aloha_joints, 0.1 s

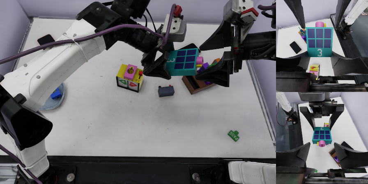R joints 0 83 98 -78 -60 -60, 276 -172 327, 22 87 -44, 97 -25 1, 95. L joints -39 114 118 -49 55 41, 294 -101 278, -22 -88 -42, -97 25 -2, 72. Camera -2 8 698, 44 -3 -90, 0 -100 3
[-0.689, 1.998, 2.060, -0.861, 0.968, 0.715, 0.76, 0.005, 1.442, 1.708, -1.362, -1.046, -1.039, 0.99]

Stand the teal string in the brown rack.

[-0.688, 2.015, 2.074, -0.882, 0.958, 0.712, 0.32, 0.002, 1.447, 1.712, -1.365, -1.040, -1.046, 1.00]
